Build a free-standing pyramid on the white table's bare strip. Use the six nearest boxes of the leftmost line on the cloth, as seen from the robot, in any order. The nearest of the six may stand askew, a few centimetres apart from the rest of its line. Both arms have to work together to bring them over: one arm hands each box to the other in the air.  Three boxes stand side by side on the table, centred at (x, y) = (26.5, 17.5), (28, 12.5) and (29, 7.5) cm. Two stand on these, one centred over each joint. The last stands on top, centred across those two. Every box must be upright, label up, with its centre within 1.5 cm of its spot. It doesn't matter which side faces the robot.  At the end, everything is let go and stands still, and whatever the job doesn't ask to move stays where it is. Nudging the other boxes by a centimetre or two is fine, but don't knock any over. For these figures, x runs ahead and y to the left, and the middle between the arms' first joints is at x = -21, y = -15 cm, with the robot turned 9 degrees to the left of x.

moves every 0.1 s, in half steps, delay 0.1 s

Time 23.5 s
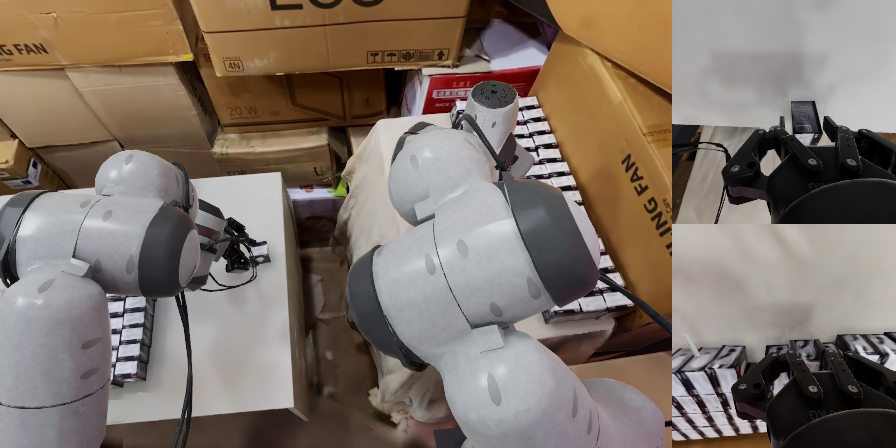C564 R580726375520598501495500600032e527597286 L448777363550586508485500599060e432620304

R493498499500500500514
R510500500501500498514
R517500501500500500508
R512502502 Le487498503
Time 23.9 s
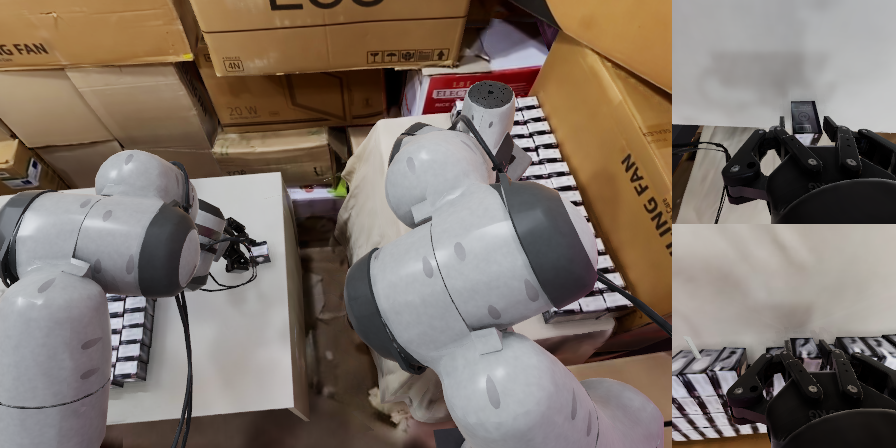C564 R580726375521598501495500600045e527597285 L448777363550586508485500599060e432620304

R504500501 Le486498501
R502500501501500498460
R502500501501500498460
R503500500500500500460
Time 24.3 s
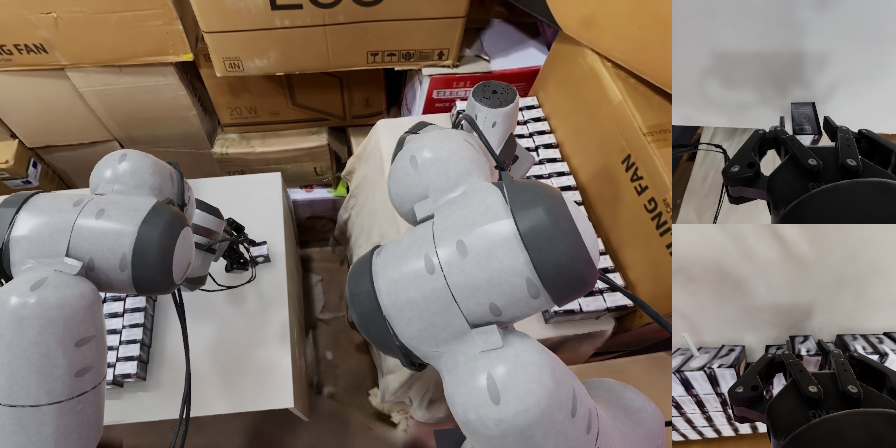C564 R581726375520598501495500600033e527597286 L447777363550586507485500599060e430620304

R503500500500502500467
R503502500500500500468
R503502500500500500468
R503502500500500500468
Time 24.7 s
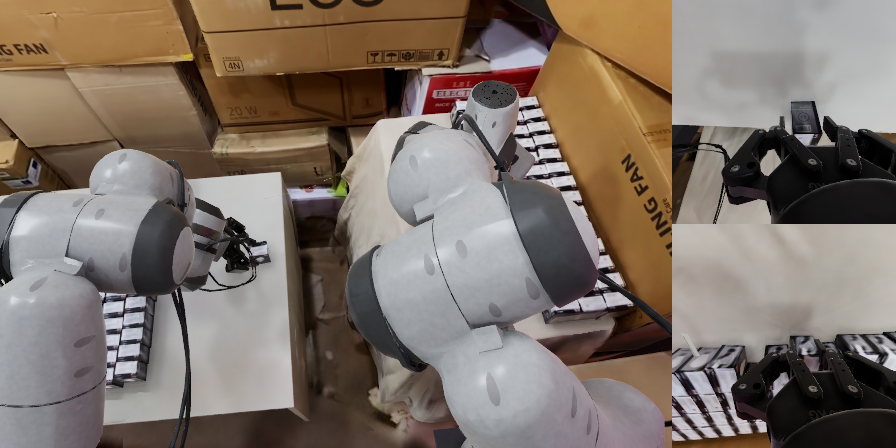C564 R581726375520598501495500600032e527597285 L448777363550586508485500599060e430619303

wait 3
R493496499 L497488497
R486492499 L496476499
R461478497 L490448500
R443466498 L486430499
R427456492 L492414494500506500500
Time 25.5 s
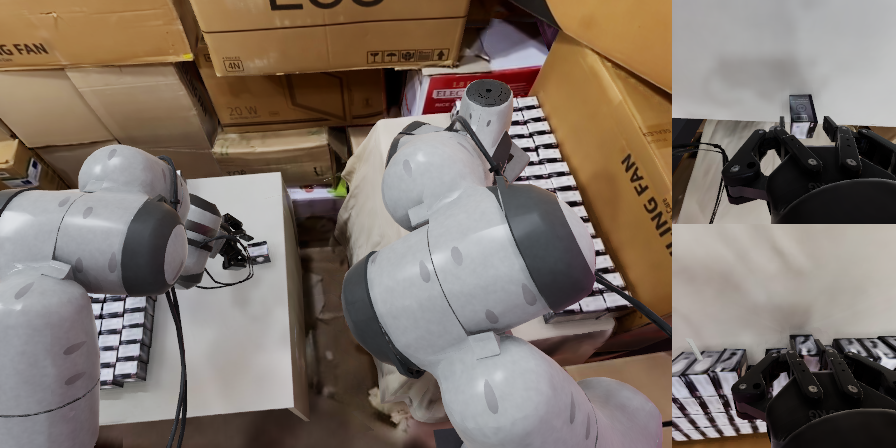C564 R574723375520598501495500600032e525596282 L446768363550586508485500599060e430612300

R425456488498498499490 L503408493499510502500
R419466476498478499490 L521408494497520500500
R414476466498460499490 L531410494497528500500e501444460
R417486456500444500490 L535416495497534500500e500454464
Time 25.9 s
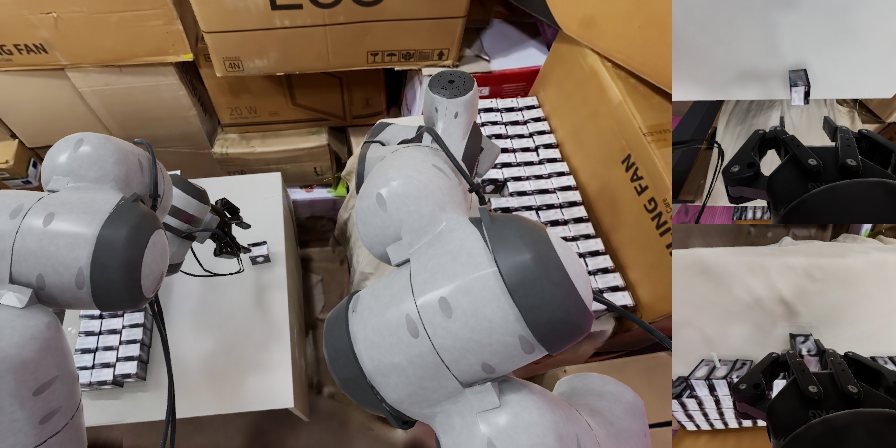C564 R559717373520598502484501599032e522592273 L449751362550586502496500600060e430600293

R421488457500434500490 L538418497499536502500
R421490454500432503490 L548420498498536499500
R422490453499430502490 L552422499499536502500
R422492453499430502490 L552424499497536500500
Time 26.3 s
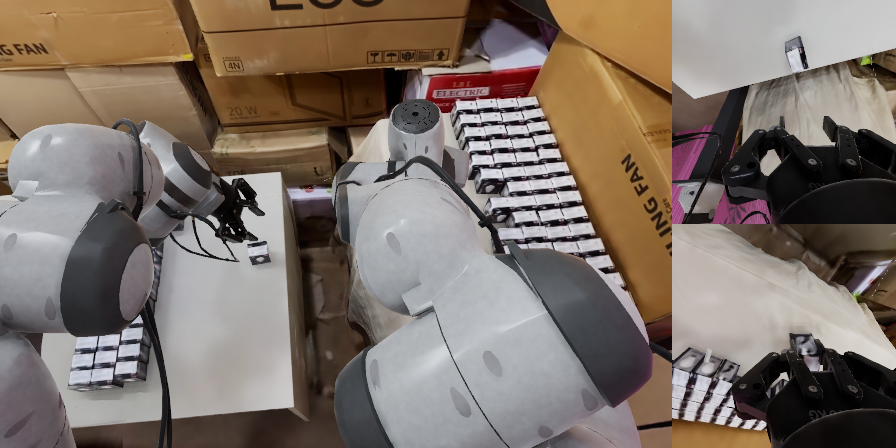C564 R542716364517598511439502579032e525584262 L458733362549586489523499597060e431592286

R421494454499430502490 L552426499499536502500
R421496454500430503490 L555428498497536500500
R421498452500430503490 L558430495499536502500
R421500449499430502490 L563432489497538500500
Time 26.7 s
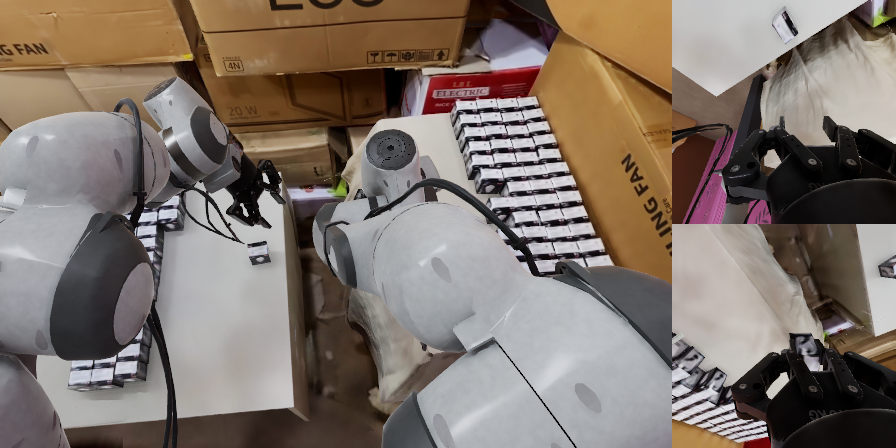C564 R523715353507598517405501530032e534577256 L471715361543587474552500586060e434588281

R421500452499430502490 L564434485500538500500
R421498454499430502490 L567448474498538499500
R426498455499430502490 L568460467499536502500
R438500463499434502490 L555484460499534502500
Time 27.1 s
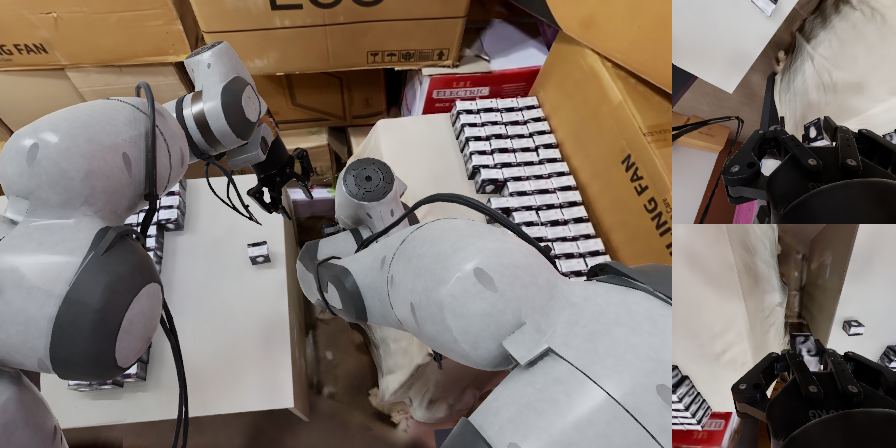C564 R507715343498598517403502477032e540574254 L485704356534587463574500568060e437587279

R450500470497440503490 L543500463500532500500
R469500480497460503490 L520510472498522499500e501506506
R480498489497476503490 L508508486498512499500
R491498495500488500490
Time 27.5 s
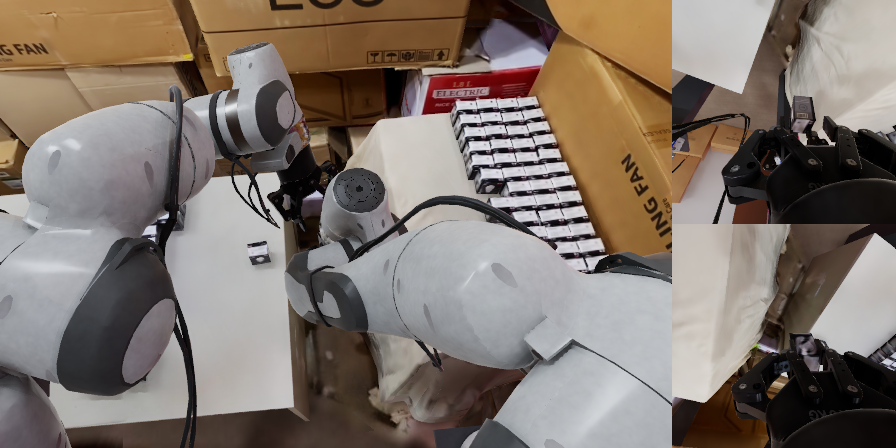C564 R500716339492599515415501447032e543573255 L491704350527587458584500555060e439587279

R495498496
R497498497 L504502498
hold
hold
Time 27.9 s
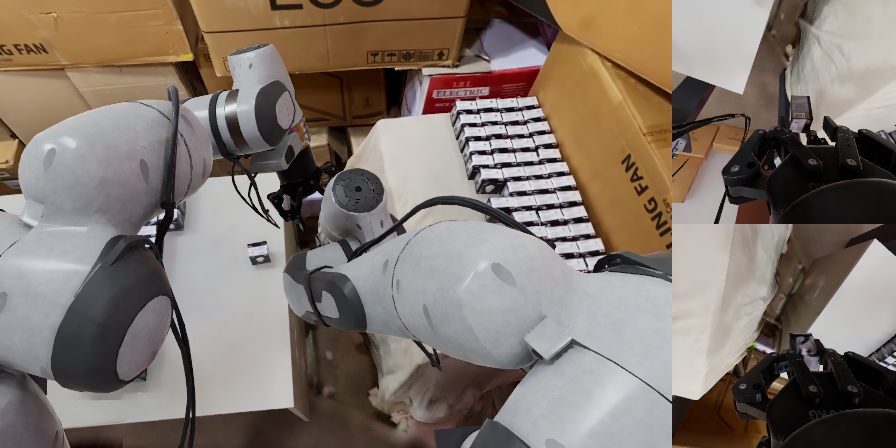C564 R499716339491599515416500446032e543573255 L491704350527586458584500554060e439588279

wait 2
L504512495
L509524489
L514538483
L515544481
